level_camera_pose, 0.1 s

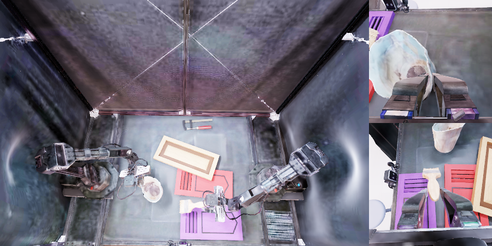R 103 1089 83, -72 70 0, 3 4 100, 27. L -215 1141 182, 21 77 -60, -98 15 -15, 5. Camera 1241, 1 90 43, 100 -1 0
R526772271428570500503504600027 L446785295521577440402515485005

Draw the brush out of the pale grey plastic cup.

R526772270428569499503504600016 L446785295521577440402515485003
